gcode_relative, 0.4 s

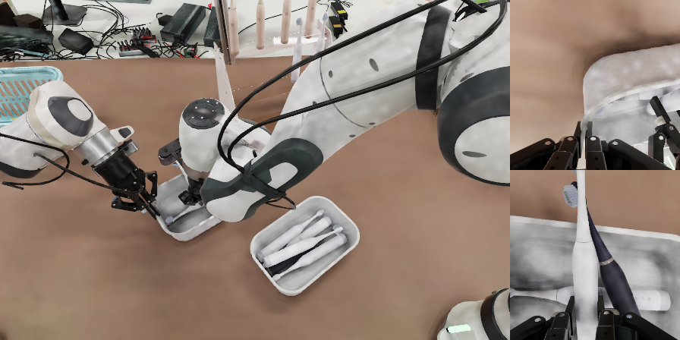R 339 50 43, 14 12 -98, 66 -75 0, 24. L 287 166 64, -43 -52 -74, 53 -81 26, 7. Camera -111 -69 769, 59 -1 -80, -2 -100 0

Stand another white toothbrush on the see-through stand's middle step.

T1 G91 G1 X-1.4 Y-1.2 Z38.5 A0.0 B0.1 C-0.3 S0.5
T2 G91 G1 X0.0 Y0.0 Z0.0 A0.0 B0.0 C0.0 S0.1
